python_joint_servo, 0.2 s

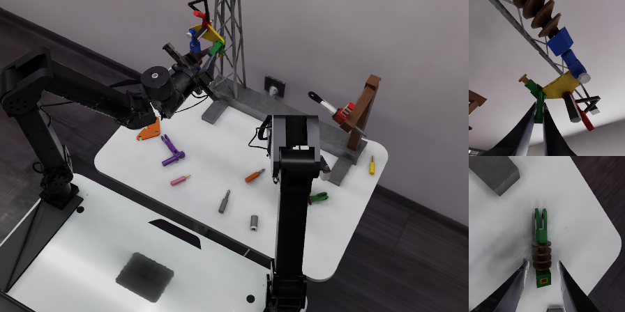R joints 29 120 70 -50 19 75, 301 -205 30, -1 -37 -93, -71 -66 26, 45. L joints -45 86 41 55 -38 -133, 382 85 347, 99 -10 10, 1 77 63, 12. Camera -399 -397 1233, 51 27 -82, 48 -88 0
right.servo_j([0.498, 2.098, 1.224, -0.877, 0.338, 1.315])
right.gripper.move(0.045)
left.servo_j([-0.778, 1.498, 0.717, 0.965, -0.669, -2.329])
left.gripper.move(0.012)

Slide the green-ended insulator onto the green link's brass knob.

right.servo_j([0.492, 2.113, 1.211, -0.843, 0.340, 1.299])
right.gripper.move(0.046)
left.gripper.move(0.000)
